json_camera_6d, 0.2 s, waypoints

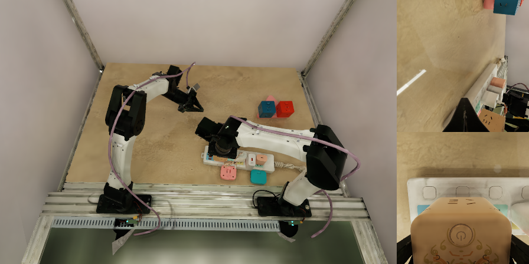R 92 78 825, 4 27 96, 99 12 -7, 58. L 13 -100 918, 82 41 40, 53 -27 -80, 0. Camera 838, 2 -51 -86
{"right": {"position": [0.092, 0.078, 0.825], "rotation": [0.134, -0.957, 0.259, 0.990, 0.120, -0.069], "gripper": 0.058}, "left": {"position": [0.013, -0.100, 0.918], "rotation": [0.222, -0.869, 0.442, 0.531, -0.272, -0.802], "gripper": 0.000}}

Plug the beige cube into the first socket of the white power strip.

{"right": {"position": [0.093, 0.080, 0.825], "rotation": [0.137, -0.956, 0.259, 0.990, 0.123, -0.071], "gripper": 0.018}, "left": {"position": [0.013, -0.100, 0.918], "rotation": [0.222, -0.868, 0.443, 0.530, -0.274, -0.802], "gripper": 0.000}}
